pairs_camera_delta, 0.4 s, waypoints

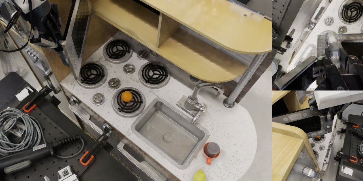R -210 -127 701, 19 52 83, 10 -85 52, 24. Camera 913, 0 -50 -87

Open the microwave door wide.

position x=-57 y=-12 z=+7 rotation rx=+1.1 ry=+6.4 rz=+9.5 grip=-24
